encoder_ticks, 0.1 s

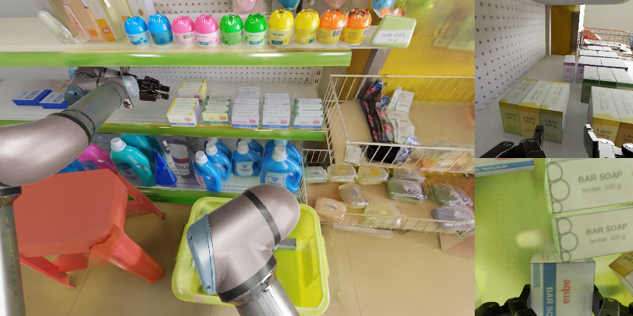R joints 129 -25 107 -164 -87 -130, 285 107 31, -17 -6 -98, -16 -98 8, 66. L joints 101 -41 55 -107 -156 -93, 813 366 606, 20 -89 -41, -98 -22 0, 48. Camera 74 -20 1093, 64 10 -76, 10 -99 -5
3517,1769,3269,186,1059,564,66,3198,1577,2677,826,269,987,48

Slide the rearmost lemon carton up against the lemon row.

3517,1775,3266,183,1059,565,26,3198,1577,2677,826,269,986,48
